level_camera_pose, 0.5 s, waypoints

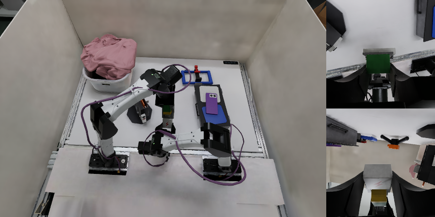R 43 861 372, 20 63 75, -98 14 15, 50. L 36 758 439, 22 93 28, 97 -19 -12, 38. Camera 988, 2 87 48, 100 -2 0
R511715343520563575402514515050 L509689360522593528597481488038

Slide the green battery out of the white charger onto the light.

R512720340522564574402517515033 L509688363520594528598483487021
